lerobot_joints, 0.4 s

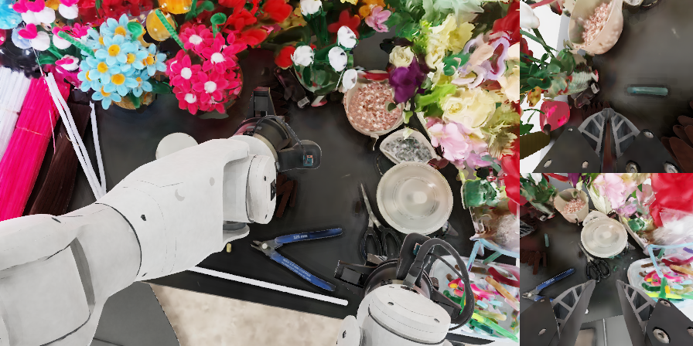R joints -118 -95 84 -95 9 36 -19, 268 -163 83, 47 -9 -88, -17 -98 0, 35. L joints 63 -91 -22 -28 15 19 1, 452 21 19, 57 -14 -81, -82 -17 -55, 0. Camera 108 -21 1059, 25 5 -97, 18 -98 0
{"right_j1.pos": -117.5, "right_j2.pos": -95.0, "right_j3.pos": 84.0, "right_j4.pos": -95.1, "right_j5.pos": 8.9, "right_j6.pos": 36.3, "right_j7.pos": -18.9, "right_grip.pos": 42, "left_j1.pos": 62.6, "left_j2.pos": -90.8, "left_j3.pos": -22.0, "left_j4.pos": -27.9, "left_j5.pos": 14.7, "left_j6.pos": 18.5, "left_j7.pos": 1.4, "left_grip.pos": 0}

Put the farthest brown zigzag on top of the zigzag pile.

{"right_j1.pos": -117.5, "right_j2.pos": -95.0, "right_j3.pos": 84.0, "right_j4.pos": -95.1, "right_j5.pos": 8.9, "right_j6.pos": 36.3, "right_j7.pos": -18.9, "right_grip.pos": 43, "left_j1.pos": 66.1, "left_j2.pos": -87.1, "left_j3.pos": -21.6, "left_j4.pos": -36.7, "left_j5.pos": 15.0, "left_j6.pos": 22.9, "left_j7.pos": 2.0, "left_grip.pos": 0}
